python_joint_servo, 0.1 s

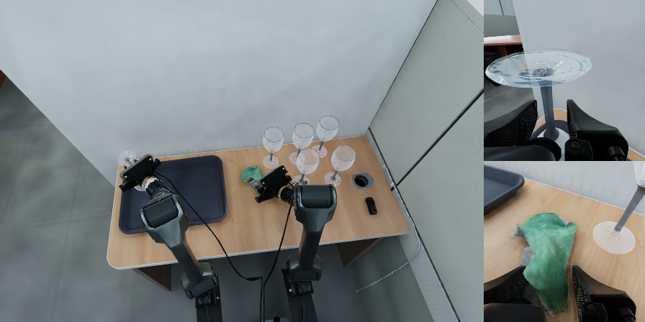R joints -10 107 -30 -52 -37 20, 361 -92 19, 66 41 -63, 52 -86 -2, 56. L joints 20 110 -48 -24 -46 13, 437 399 139, 76 61 -22, 63 -78 0, 35. Camera -173 26 1047, 54 -4 -84, -11 -99 -3
right.servo_j([-0.176, 1.865, -0.523, -0.913, -0.650, 0.355])
right.gripper.move(0.056)
left.servo_j([0.348, 1.917, -0.840, -0.420, -0.805, 0.233])
left.gripper.move(0.035)

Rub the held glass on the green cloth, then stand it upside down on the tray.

right.servo_j([-0.183, 1.857, -0.515, -0.918, -0.670, 0.352])
right.gripper.move(0.096)
left.servo_j([0.348, 1.906, -0.830, -0.416, -0.819, 0.230])
left.gripper.move(0.056)
